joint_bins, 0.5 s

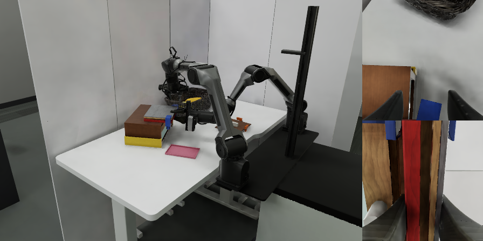R joints 56 139 -78 28 -61 -105, 414 131 123, 86 51 1, -1 -1 100, 26. L joints -21 122 -112 -19 59 48, 474 46 173, 27 -45 -85, -86 -52 0, 37. Camera -441 1112 636, 59 -71 -38, -77 -64 1

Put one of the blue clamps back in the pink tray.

128 128 128 128 128 128 0 129 133 137 119 119 149 96
